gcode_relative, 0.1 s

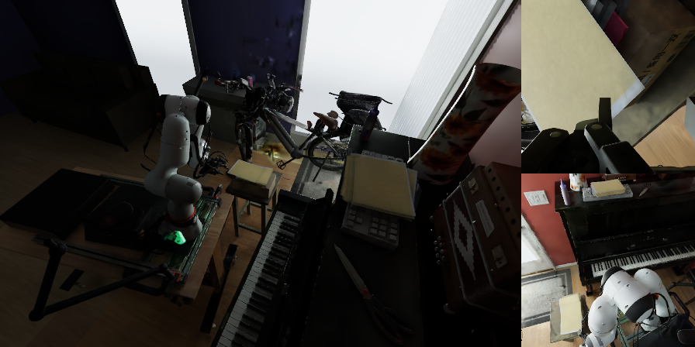R 483 -18 26, 33 -62 -71, -36 62 -70, 53. Camera -556 -518 1102, 69 17 -70, 23 -97 0

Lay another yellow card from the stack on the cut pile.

G91 G1 X2.0 Y-3.3 Z-0.8 A-1.4 B-0.8 C0.1 S53.5
